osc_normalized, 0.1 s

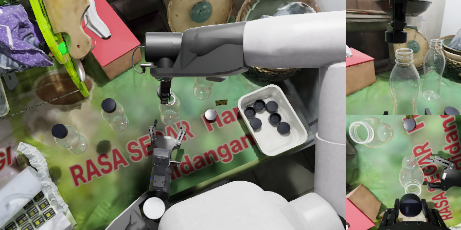R 418 -49 241, 3 3 -100, -91 42 -2, 40. L 361 -32 97, 85 -49 -21, -50 -87 0, 70. Camera 113 58 1104, 26 -11 -96, -39 -92 0

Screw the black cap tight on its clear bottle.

[0.004, 0.006, 0.002, 0.008, -0.012, 0.332, 1.00, 0.000, 0.000, 0.000, 0.000, 0.000, 0.000, -0.99]
